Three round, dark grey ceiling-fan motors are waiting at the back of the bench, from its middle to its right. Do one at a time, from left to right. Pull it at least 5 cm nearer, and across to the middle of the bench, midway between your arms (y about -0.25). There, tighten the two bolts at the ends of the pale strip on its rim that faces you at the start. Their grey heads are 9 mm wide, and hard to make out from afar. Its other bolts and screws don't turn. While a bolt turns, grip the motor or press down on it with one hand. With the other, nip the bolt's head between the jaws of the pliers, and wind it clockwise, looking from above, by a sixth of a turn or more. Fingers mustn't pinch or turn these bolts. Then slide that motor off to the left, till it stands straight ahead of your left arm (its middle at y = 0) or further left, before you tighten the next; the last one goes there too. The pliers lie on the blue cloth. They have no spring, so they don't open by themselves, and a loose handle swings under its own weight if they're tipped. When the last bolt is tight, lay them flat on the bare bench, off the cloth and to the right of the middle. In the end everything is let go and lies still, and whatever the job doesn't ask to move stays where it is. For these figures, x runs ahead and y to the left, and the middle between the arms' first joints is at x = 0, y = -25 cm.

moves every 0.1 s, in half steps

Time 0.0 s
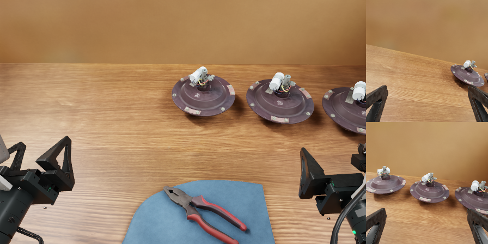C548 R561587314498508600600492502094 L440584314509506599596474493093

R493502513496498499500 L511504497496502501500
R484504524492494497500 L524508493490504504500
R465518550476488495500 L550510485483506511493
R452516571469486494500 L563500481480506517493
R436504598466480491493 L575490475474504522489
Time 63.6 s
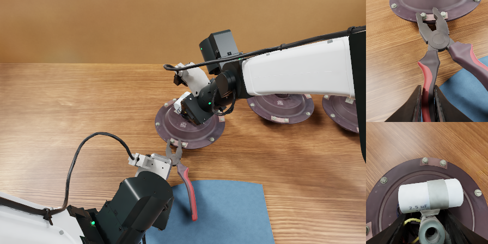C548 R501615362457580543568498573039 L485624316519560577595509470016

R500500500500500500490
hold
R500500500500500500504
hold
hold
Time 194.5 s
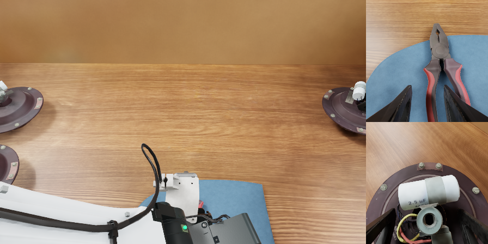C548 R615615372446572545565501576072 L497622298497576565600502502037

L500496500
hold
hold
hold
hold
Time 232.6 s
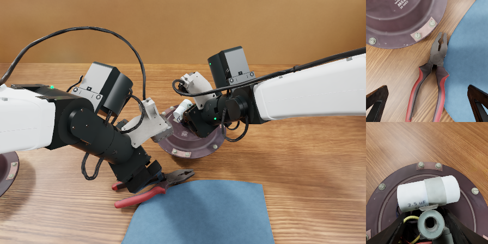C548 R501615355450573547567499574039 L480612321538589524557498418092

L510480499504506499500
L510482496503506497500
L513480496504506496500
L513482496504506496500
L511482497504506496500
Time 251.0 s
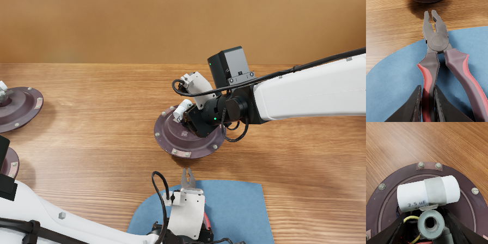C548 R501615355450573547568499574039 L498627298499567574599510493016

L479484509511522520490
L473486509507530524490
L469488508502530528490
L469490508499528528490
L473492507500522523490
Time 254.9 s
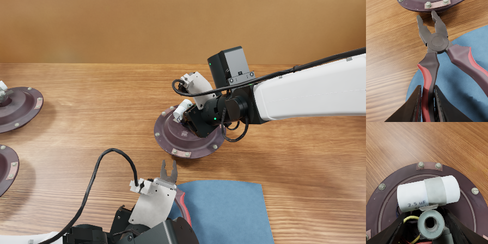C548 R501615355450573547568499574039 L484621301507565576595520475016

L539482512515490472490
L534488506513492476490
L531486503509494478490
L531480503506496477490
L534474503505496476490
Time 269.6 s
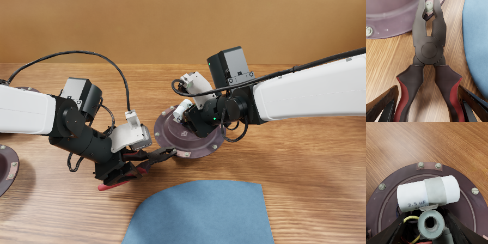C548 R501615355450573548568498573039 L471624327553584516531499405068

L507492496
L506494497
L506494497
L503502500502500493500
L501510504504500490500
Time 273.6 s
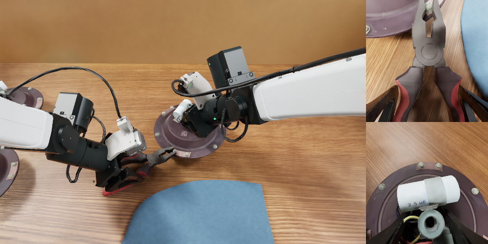C548 R501615355450573548568498574039 L472627328564574519531498405070

L501474501498500507526
L500450500495500515520
L501426499494500520500
L503408506500498523500
L503404511502496523500
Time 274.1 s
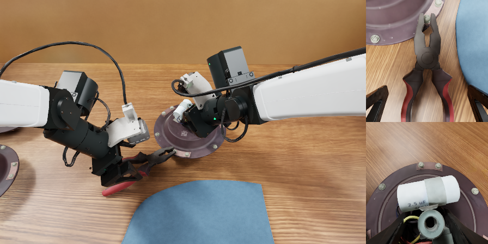C548 R501615355450573548568498574039 L472618327554583513529496405092

L500424506500494520500
L499440504498494516500
L499462499497494508500
L500474497500494503500
L502480493
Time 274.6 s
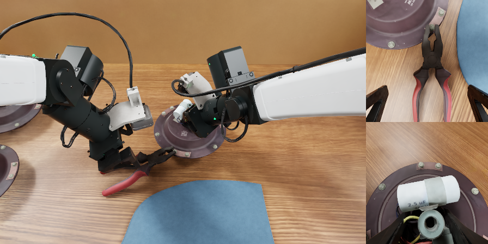C548 R501615355450573548568498574039 L471611329545588513530499405092

L504482490
L506480492
L507480490499496496500
L506484492
L506490494
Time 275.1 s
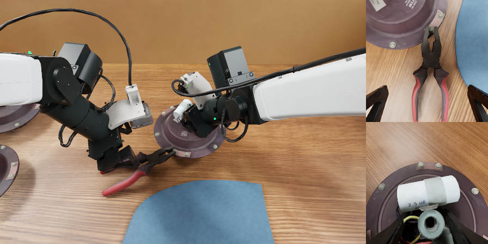C548 R501615355450573548568498574039 L471609328545588514532499405092

L504496496
L504498496
L503498497
hold
hold
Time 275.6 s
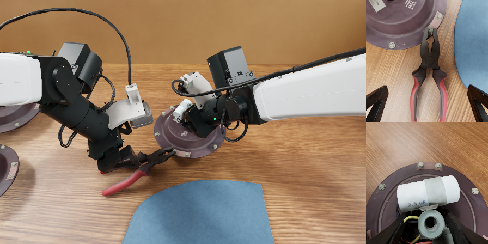C548 R501615355450573548568498574039 L471609328546588514533498405092

hold
hold
hold
L499508496503498494460
L499514490504494487460
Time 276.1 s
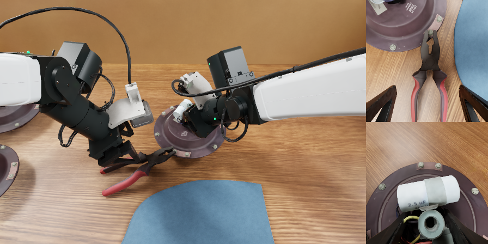C548 R501615355450573548568498574039 L472608329548586516532500405063

L496532473506488475476
L492550457504482463494
L490558449499478456500
L493556443498478452500
L498546449494482459500
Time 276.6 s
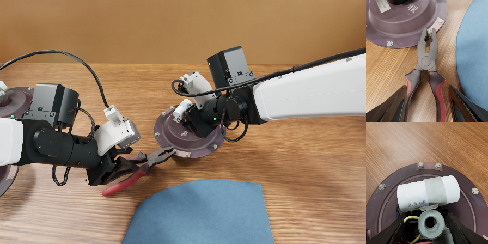C548 R501615355450573548568498574039 L471616324564570532543503410048

L499536453491486464500
L501530469491490479500
L498534474490494487500
L495542480489496494500
L492554480489496497500
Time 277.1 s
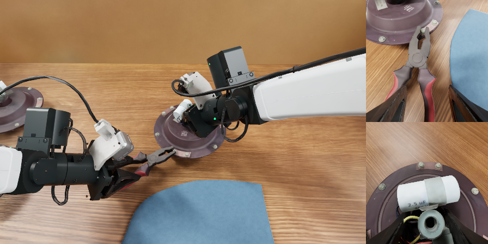C548 R501615355450573548568498574039 L472619321570561536546499411048

L492560480487496498500
L493558481486496500500
L496546484486496500486
L496534487489496500486
L495528486489496500493
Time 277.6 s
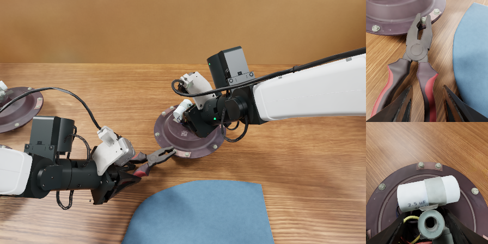C548 R501615355450573548568498574039 L472624321571561535547497412035

L496526484490498501500
L495526483490498501500
L496526484490498501500
L496526484490498501500
L496526484490498501500
L495520486493498501500
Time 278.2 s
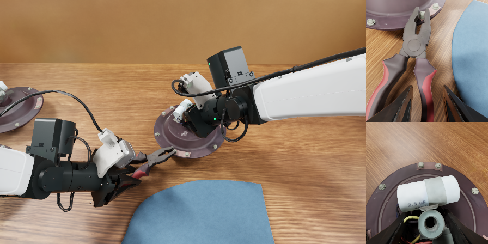C548 R501615355450573548568498574039 L472626320571562533547494412035

L495514491
L496508499
L496504501
L496502501
hold
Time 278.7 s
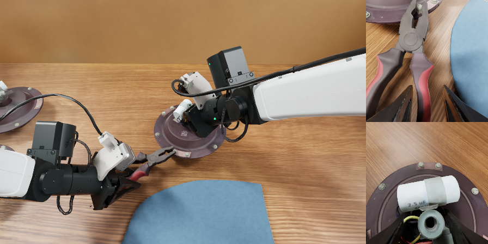C548 R501615355450573548568498574039 L472627319570563533547493412035

hold
L497500500500500500465
L499500501500500500465
L501500499500502500485
L506500494501504499485
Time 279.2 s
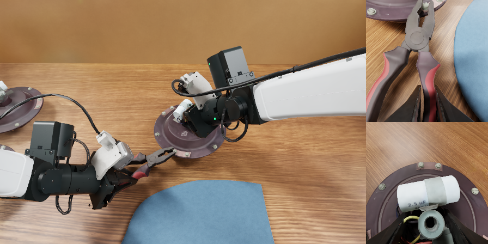C548 R501615355450573548568498573039 L471627320569563534549493413016

L507498496501504499485
L504500496
L504500496
L504500496
L503500497
L503500497
L503500497
L503500497
L503500497
L503500497
L503494497511498503490
L504490499523494506490
L504486499515496507490
L500484503504494507490
L494474514498492507490
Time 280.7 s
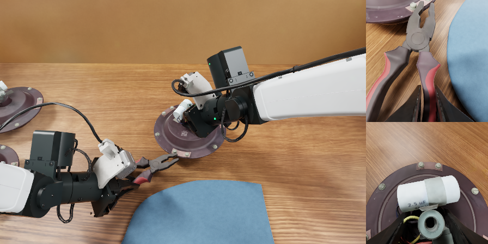C548 R501615355450573548568498573039 L472628317569563536547499412016

L492460524500492506490
L494446534503492506490
L493430548508494506490
L488422548511494509490
L484422541513496510490
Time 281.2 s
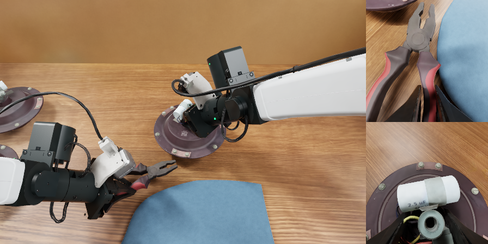C548 R501615355450573548568498573039 L471625312566570527547490413016

L474428528512496513490
L470432521512496516490
L470438526515494516490
L472444535520494515490
L478450543520492509490
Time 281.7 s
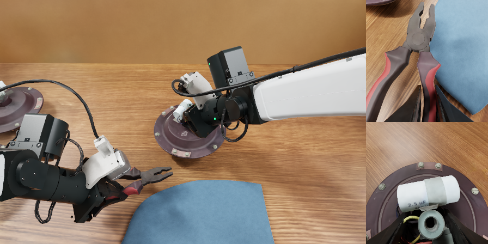C548 R501615355450573548568498573039 L468621308561576522545490411016

L482454545520492506490
L486456546517490503490
L489454544517490503490
L489454544516490502490
L491454545516490502490
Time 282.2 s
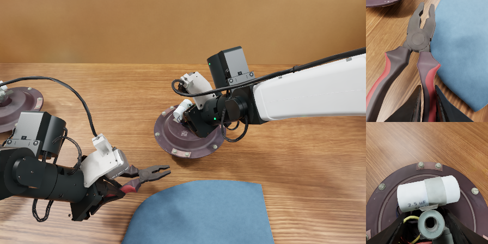C548 R501615355450573548568498573039 L466619309559577525546494411016

L492462538514492500490
L495478521506494500490
L497494508
L499498504
hold
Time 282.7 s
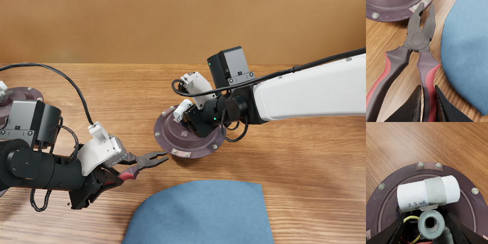C548 R501615355450573548568498573039 L466616313558576530548498412016

hold
hold
hold
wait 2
R500500500500500500514
R499498501500500500508 L501500499
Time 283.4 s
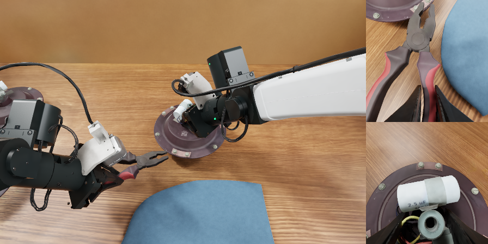C548 R501615355450573548568498573046 L466615313558576530549498413016

R499498501500500500520 L504500499
R500498503500500500514 L506498497
R506492497500502500518 L510496496
R509484492500504500510 L511496495
R520468481500508500505 L514494495501502501490
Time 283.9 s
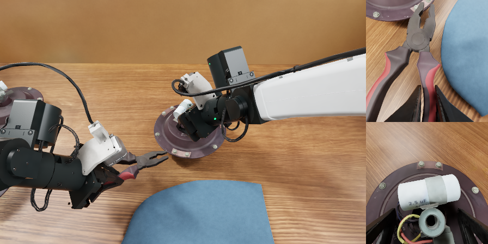C548 R501614354451573547568498573071 L466615313558576530549497413016

R533452471503514500500 L516492493
R546438458501520501500 L517492492501504501490
R556438452500524500500 L514492492
R552456461497520500500 L516492493500504503490
R546476473497514500500 L516492493
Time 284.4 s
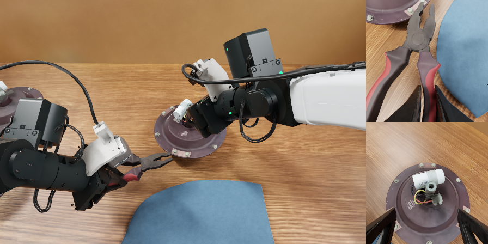C548 R508600347453571553573497568071 L468615312557577528548497412016

R556488469496510499500 L516492496
R569488453493508498500 L516490496
R592474442496506499500 L518490496503502503490
R604466438 L524490496
R620478437497498500500 L542490501503504503490
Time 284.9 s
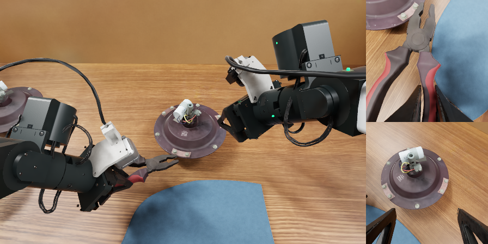C548 R527593338459573555579498562071 L472614311557578527546497411016

R627492439496496499500 L557490504501504504490
R630504442494492500500 L580490511501504504490
R630508442496490499500 L592494514500502506490
R630508444497486500500 L599502513496500507490
R628506446500484500500 L600502515496496507490
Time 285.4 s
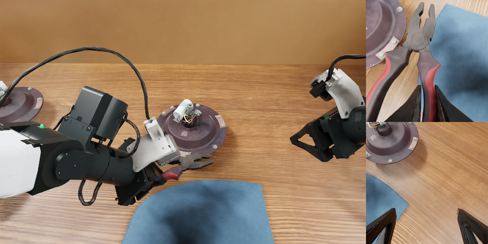C548 R560594325465579550583502555071 L490612312558579523538499408016

R628496454506482500500 L601502522498496507490
R631486469510480499500 L601502525500496508490
R634486471513480496500 L601506530501496507490
R636490471514482495500 L601508533503498506490
R624492475513482493500 L600512537503500506490
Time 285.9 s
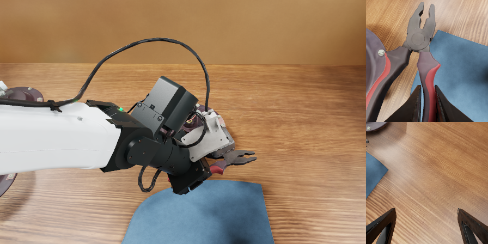C548 R590594315465581547584505554071 L513612316556581519535498406016

R609494478511484495500 L601514539504502504490
R578496489511484495500 L604516542504502504490
R557498493510488496500 L604516539503504503490
R527498499507490499500 L600518540
R511498503506494503500 L594520540503504503490
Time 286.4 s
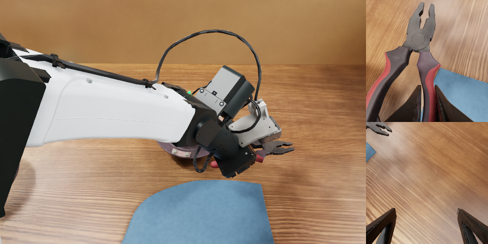C548 R604593311466581547580499559071 L534614325557580517531498405016

R503500506504496504500 L587524547
R501502504503500506500 L582528551504502504490
R501502504503500506500 L571534551504500504490
R501502504503502506500 L563538548504500504490
R501502504503502506500 L547542535504498504490
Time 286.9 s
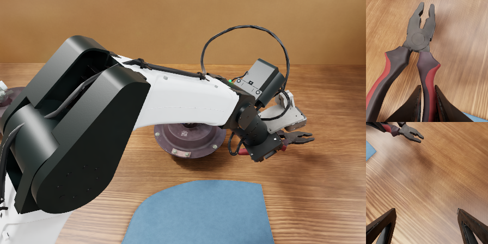C548 R605594311465581548580499560071 L550619336557581516529498404016

L536544526
L522538512
L515532505
L510520502
L510510502507500502490
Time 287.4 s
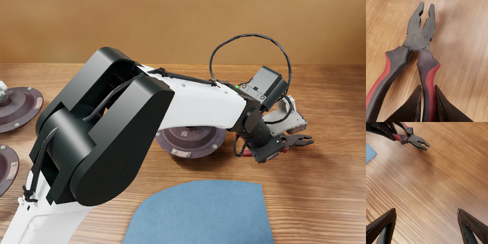C548 R605594312464579549580500560071 L552625339556581515530497405016

L511508500507500502490
L510508499
L507510499
L507510499
L506510497
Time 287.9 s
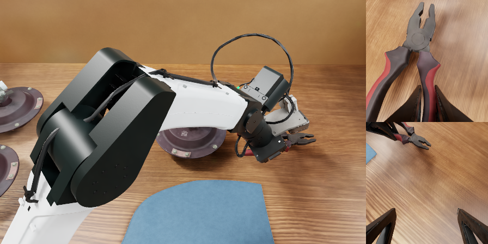C548 R605594312464579549580500560071 L553624339557581517530499405016

L503512497
L500508500
hold
hold
hold
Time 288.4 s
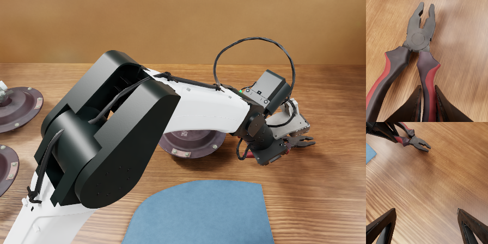C548 R605594312464579549580500560071 L553626338555581518530500405016

hold
L500504500
L499510499
L499526496
L496542493
L490554487494500506490
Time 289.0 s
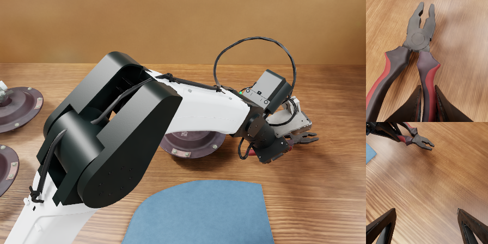C548 R605594312464579549580500560071 L555626340558579520530502405016

L485558481491500508490
L485550481493500507490
L488538484494500506490
L489528486494500506505
L489524486494500506500
